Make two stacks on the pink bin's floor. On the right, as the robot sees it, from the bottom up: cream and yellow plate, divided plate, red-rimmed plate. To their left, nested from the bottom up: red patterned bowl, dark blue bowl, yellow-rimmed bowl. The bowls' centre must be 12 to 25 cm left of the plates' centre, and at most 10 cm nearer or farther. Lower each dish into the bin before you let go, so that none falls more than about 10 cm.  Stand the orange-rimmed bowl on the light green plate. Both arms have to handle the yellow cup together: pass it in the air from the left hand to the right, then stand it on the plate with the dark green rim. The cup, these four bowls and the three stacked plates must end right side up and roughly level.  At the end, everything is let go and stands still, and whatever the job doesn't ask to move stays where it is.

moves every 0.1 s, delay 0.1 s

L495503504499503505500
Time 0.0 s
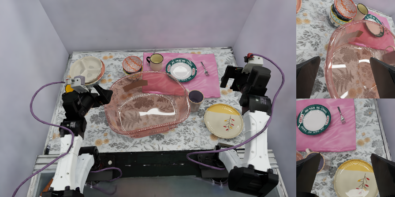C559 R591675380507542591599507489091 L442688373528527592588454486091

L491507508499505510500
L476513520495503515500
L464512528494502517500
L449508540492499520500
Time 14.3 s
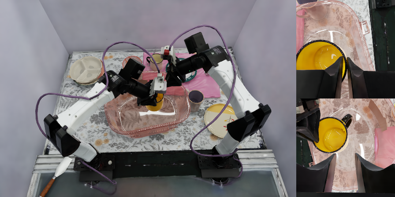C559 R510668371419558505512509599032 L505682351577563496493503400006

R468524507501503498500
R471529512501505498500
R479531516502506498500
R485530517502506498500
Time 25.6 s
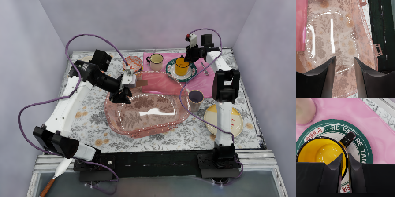C559 R550726457445560558576509564007 L478674353578563496493502400032

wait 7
R500498500500500500525 L496502506496493503495
R500498500500500500525 L492505513493485505495
R500498500500500500523 L485507521489476508500
L480509528487469509500
R502491497 L474511534484462510500
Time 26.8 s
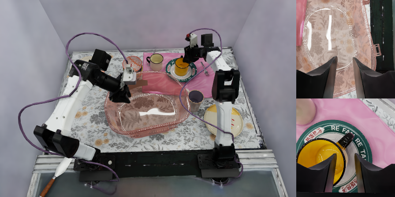C559 R550725457445560558576508564031 L476676355576566500504495400028

R504482494 L472511537483458511500
R509468487497508499500 L470511538481454510500
R514454479493515499500 L470510539481452510500
R520445472489528498500 L469508539483451509500
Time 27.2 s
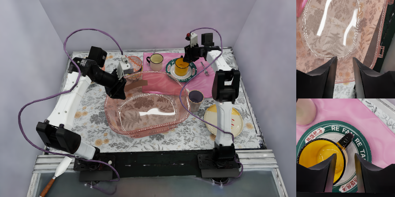C559 R551723457446561558577509563031 L468681363566574512540479411028

R522441466485538497500 L469506540485451508500
R524451461482546497500 L468507539486450507500
R525466456478550497500 L467507540487449506500
R525485450476551497500 L466508540489448505500
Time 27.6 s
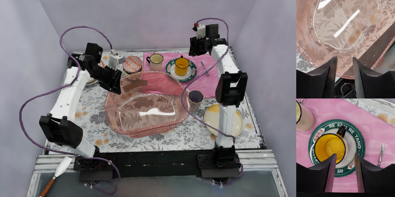C559 R558705451467567567593511534031 L460685372551583522575469442028

R530496444475552496500 L465508540491448504500
R538511433475553495500 L464508540493448503500
R543518426476554495500 L462509540494448503500
R546530418477554494500 L461512539495447503500
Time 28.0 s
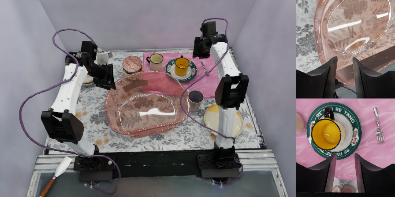C559 R564703438497580559598513488031 L451689380536589530593467486028

R547539414477554493500 L459514538496447502500
R546541418477554493500 L458516537497447502500
R545539423478554492500 L456519535497446502500
R543530431478554492500 L453523533498446502500
